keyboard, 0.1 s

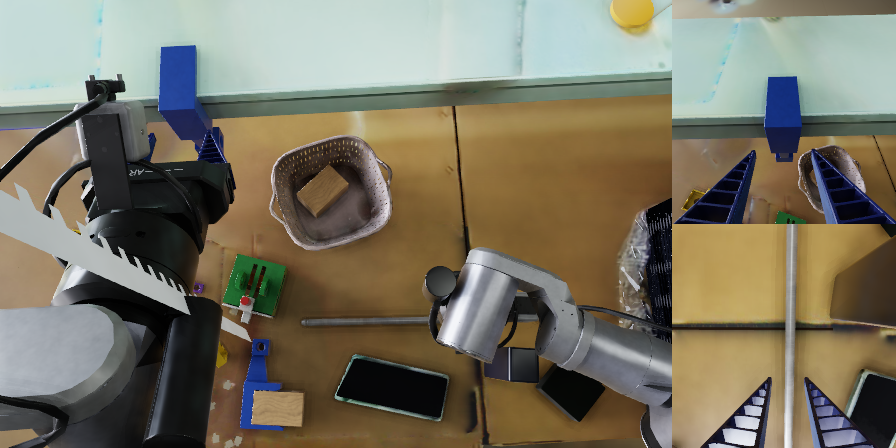R 201 866 51, 19 98 1, 3 1 -100, 35. L -158 469 204, -4 50 86, 100 -1 6, 56. Camera 924, 0 97 24, 100 0 0

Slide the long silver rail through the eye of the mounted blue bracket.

R> d1 f1 s1 x1
